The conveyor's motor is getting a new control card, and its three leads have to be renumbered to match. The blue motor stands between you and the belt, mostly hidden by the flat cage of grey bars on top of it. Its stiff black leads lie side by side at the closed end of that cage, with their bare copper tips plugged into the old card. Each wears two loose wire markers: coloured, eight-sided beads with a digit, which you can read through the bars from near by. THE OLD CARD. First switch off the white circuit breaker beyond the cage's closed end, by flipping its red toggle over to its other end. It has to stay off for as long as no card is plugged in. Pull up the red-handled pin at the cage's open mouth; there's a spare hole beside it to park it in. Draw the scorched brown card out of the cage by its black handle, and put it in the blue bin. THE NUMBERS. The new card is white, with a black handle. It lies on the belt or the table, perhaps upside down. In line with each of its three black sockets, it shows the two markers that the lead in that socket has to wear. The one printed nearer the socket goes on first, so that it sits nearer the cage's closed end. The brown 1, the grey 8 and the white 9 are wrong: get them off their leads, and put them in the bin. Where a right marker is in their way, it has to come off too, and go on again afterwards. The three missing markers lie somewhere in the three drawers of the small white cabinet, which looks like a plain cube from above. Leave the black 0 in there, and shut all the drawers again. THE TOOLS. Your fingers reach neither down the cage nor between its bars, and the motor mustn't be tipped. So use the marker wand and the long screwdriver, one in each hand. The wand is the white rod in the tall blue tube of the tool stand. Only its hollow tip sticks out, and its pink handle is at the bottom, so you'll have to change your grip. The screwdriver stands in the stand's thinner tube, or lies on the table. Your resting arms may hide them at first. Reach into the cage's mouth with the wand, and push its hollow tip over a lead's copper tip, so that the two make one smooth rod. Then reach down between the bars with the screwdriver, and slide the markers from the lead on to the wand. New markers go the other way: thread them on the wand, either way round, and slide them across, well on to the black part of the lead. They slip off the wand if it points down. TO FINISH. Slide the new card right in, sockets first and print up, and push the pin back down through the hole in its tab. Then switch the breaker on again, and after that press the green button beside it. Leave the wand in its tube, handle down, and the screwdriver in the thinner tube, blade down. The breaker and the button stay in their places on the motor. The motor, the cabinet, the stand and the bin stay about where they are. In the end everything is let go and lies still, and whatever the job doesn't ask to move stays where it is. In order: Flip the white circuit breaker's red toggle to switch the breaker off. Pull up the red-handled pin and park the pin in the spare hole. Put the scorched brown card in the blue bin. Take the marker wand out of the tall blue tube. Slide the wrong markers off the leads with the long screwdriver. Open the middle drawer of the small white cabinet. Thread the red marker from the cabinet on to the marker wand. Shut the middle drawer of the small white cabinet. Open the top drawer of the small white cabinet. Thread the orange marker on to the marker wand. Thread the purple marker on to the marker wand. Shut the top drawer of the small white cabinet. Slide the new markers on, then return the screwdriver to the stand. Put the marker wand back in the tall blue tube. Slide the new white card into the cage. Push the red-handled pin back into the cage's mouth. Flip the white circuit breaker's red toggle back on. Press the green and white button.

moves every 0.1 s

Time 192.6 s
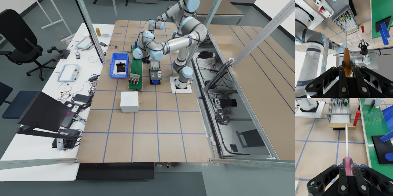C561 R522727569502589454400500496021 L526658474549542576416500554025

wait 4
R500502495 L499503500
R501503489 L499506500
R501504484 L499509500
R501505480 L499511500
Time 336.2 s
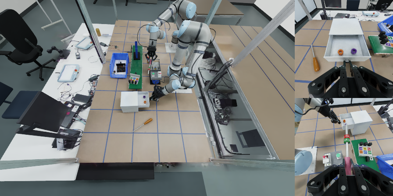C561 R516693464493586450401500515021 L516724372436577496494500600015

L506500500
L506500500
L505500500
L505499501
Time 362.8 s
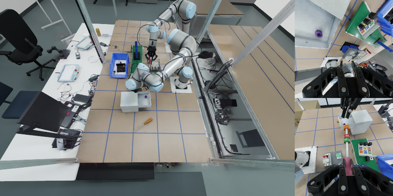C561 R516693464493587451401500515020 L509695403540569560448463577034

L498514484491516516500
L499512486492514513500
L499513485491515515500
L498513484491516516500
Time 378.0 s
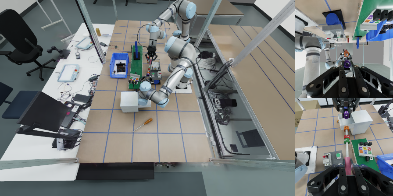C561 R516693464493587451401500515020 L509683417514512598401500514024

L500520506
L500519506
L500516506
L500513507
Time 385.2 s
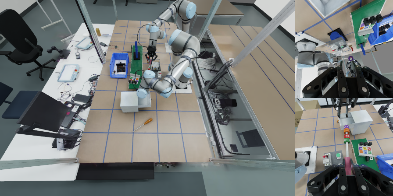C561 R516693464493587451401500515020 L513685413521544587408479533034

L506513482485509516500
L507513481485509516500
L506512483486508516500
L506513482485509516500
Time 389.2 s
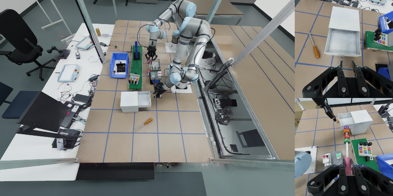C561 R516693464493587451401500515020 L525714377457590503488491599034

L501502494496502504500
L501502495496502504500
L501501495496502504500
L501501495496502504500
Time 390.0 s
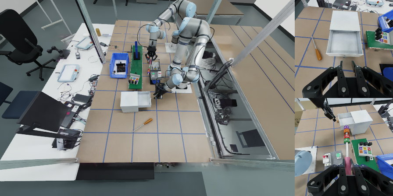C561 R516693464493587451401500515020 L525715375452588500492496600034

L501501496497501503500
L501501496497501503500
L501501496496502503500
L501501496496502503500
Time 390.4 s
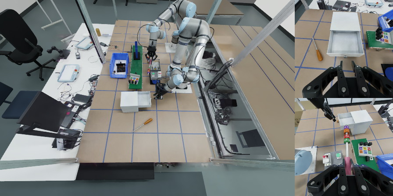C561 R516693464493587451401500515020 L525715374450586498493498600034

L501500496497501503500
L501500497498501502500
L500499498
hold
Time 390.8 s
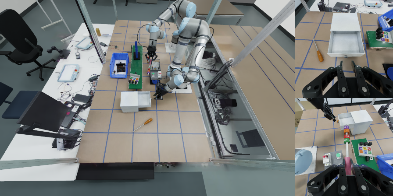C561 R516693464493587451401500515020 L526716373448586497494499600034

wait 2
R498500506
R493500521501499500490
R486500544502498500490
R481501573503496500490
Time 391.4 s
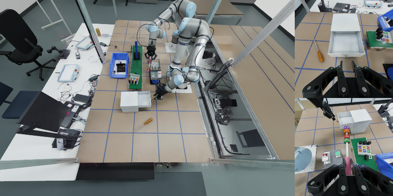C561 R514693468493587452401500514020 L526715373448585497494500600034

R479502601504495500490
R481505626505494500490
R487504604504495500490
R495507617504495499490
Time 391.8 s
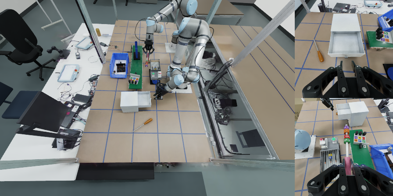C561 R509694494495589455400499510020 L525715373448585497494500600034

R505511626503494499490
R507510602502495499490
R518515613501495498490
R530520617500494498490
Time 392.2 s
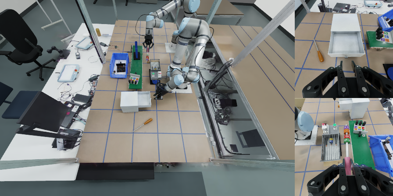C561 R511696521497590456400500506020 L525715373448585497494500600034

R542526624498494498490
R538522597498495499490
R546526591497495499490
R552529582496496499490
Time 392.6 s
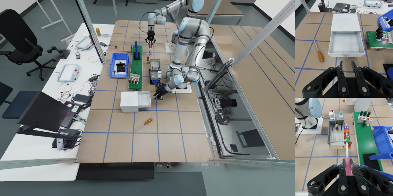C561 R520701547500589455400501501020 L526715373448585497494500600034

R557533577495496500490
R559535568494496500490
R555535555494496501490
R547531541494497501490
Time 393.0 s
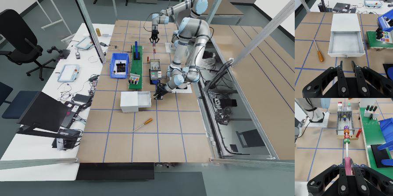C561 R533709564502587452400501498020 L526715373448585497494500600034

R536524527495498501490
R524516516497499501490
R514509509
R507505504
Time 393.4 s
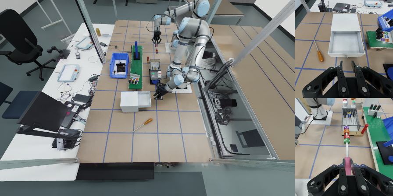C561 R540714570502586449400500496020 L526715373448585497494500600034

R504502502
R502501501
hold
R500514500
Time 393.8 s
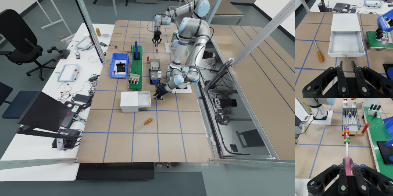C561 R540714570502586449400500496020 L526715373448585497494500600034

R499538500
R500549499
R500544499
R501531499
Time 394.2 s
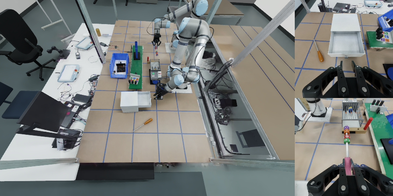C561 R540723570502586449400500496020 L526715373448585497494500600034

R501518500
R500509500
R500504500
hold
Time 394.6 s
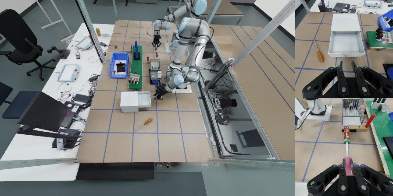C561 R541727570502586449400500496020 L526715373448585497494500600034

hold
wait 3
L497505500
L494510500
L491515499
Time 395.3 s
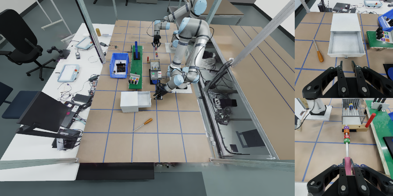C561 R541727570502586449400500496020 L525716373448585497494500600034

L490518499
L489519499
L488520499
L487517499
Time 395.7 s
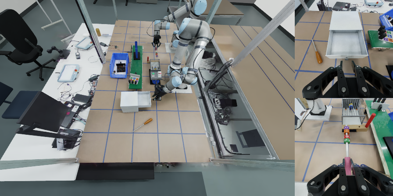C561 R541727570502586449400500496020 L522721373448585497494500600034

L486515499500500501500
L484511499
L482507499500500502500
L480504499500500503500
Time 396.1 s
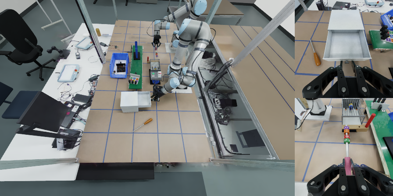C561 R541727570502586449400500496020 L519724373447585497494500600034

L479502498500500503500
L478500498499500503500
L477500498499500503500
L477499498499500503500
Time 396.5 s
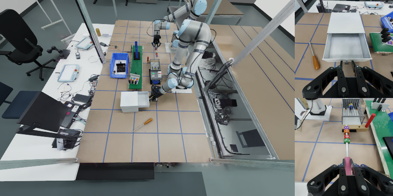C561 R541727570502586449400500496020 L514724373445584497494500600034

L477499498500500504500
L477499498500500504500
L477499498500500504500
L477499498500500503500
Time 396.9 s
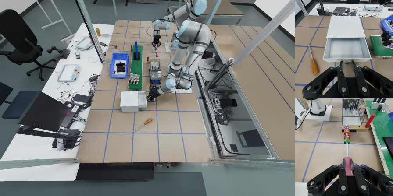C561 R541727570502586449400500496020 L509724372443582497494500600034

L477499498500500503500
L477499498500500503500
L477500498500499503500
L477500498499499503500
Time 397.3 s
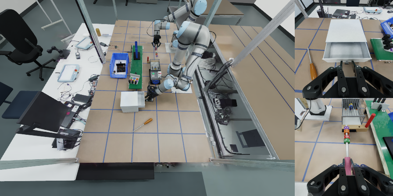C561 R540727570502586449400500496020 L503724372441581497494500600034

L477500498499500503500
L477499498499500503500
L477499498500500503500
L477499498500500504500
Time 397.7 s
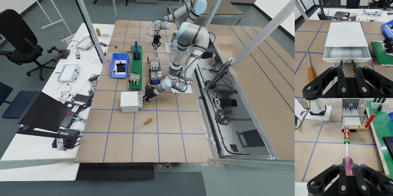C561 R540727570502586449400500496020 L497724372439579496494500600034

L477499498500500504500
L477499498500500504500
L477499498500500503500
L479499498
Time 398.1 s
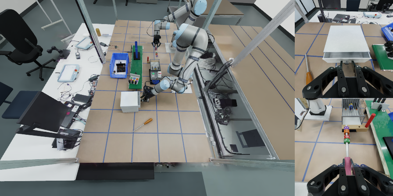C561 R540727570502586449400500496020 L493724371437577496494500600034

L481500498
L483500498
L485500498
L489500498
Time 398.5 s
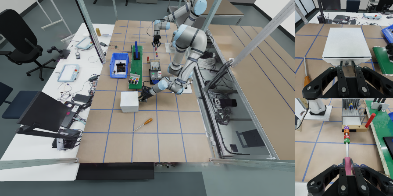C561 R541727570502586449400500496020 L488724371436577497494500600034

L492500498
L506486499
L519473500
L529464501
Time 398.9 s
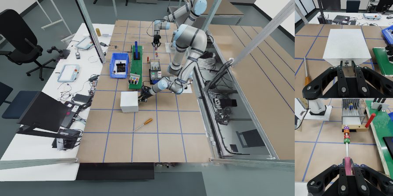C561 R541727570502586449400500496020 L487723371436577497494500600034

L535458502
L531464500500496499514
L526471498500494498514
L518481497501493497514
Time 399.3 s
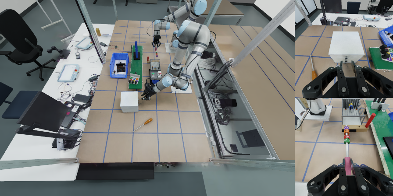C561 R541727570502586449400500496020 L496713371436577495492500600040

L512489496501493497514
L508494496501493497500
L505496495501494497500
L504497495501494497500
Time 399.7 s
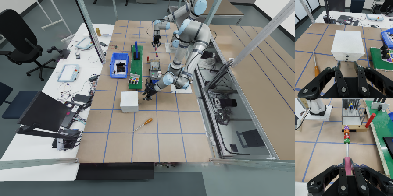C561 R541727570502586449400500496020 L498711370439579493487499599048

L503497495501494497500
L503497496500495498500
L502498497500496498500
L501498498
